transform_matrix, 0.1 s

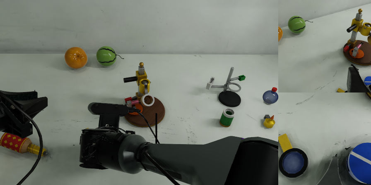R 395 80 14, 64 -7 -77, -9 -100 1, 58. L 355 224 200, 78 -54 -31, -56 -83 1, 25. Camera 18 28 527, 74 -2 -67, -1 -100 1
right matrix: 0.765 -0.086 0.638 0.395 -0.058 -0.996 -0.065 0.080 0.641 0.013 -0.767 0.014; gripper: 0.058
left matrix: 0.262 -0.563 0.784 0.355 -0.164 -0.826 -0.539 0.224 0.951 0.013 -0.309 0.200; gripper: 0.025

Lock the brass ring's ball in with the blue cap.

right matrix: 0.763 -0.082 0.641 0.397 -0.061 -0.997 -0.055 0.079 0.644 0.003 -0.765 0.015
left matrix: 0.260 -0.563 0.784 0.355 -0.165 -0.826 -0.539 0.224 0.951 0.011 -0.308 0.200; gripper: 0.024
